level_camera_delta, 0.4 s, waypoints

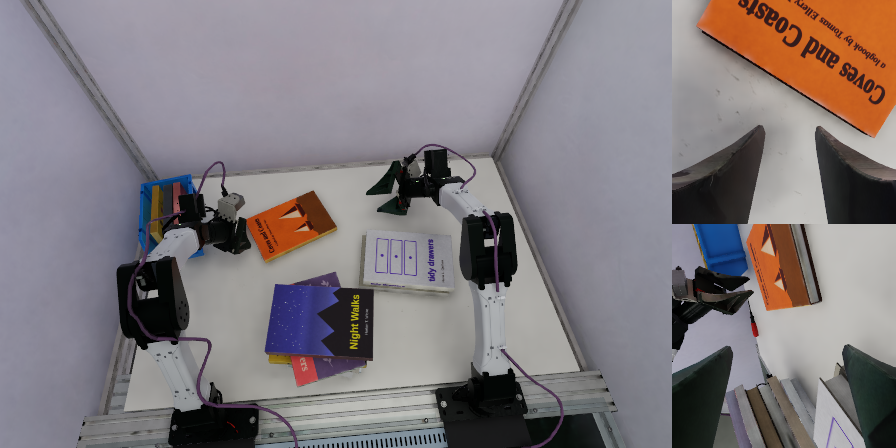R 97 872 646, -86 42 28, 41 91 -7, 80. L -289 930 544, 46 71 53, 84 -18 -51, 36. Camera 976, -2 84 54, 100 2 0

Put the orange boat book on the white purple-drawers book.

R457530536497500509505 L510481495521526495506
